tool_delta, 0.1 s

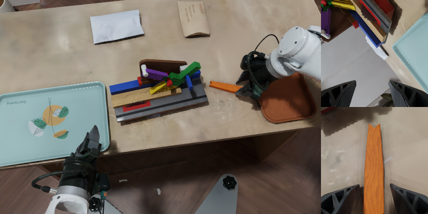R 253 804 455, -41 91 10, 26 1 97, 37. L -181 694 263, 7 24 97, -58 80 -16, 39. Camera 824, 0 90 43, 100 0 0

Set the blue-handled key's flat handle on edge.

R500499492500500500501 L500500500500500500501
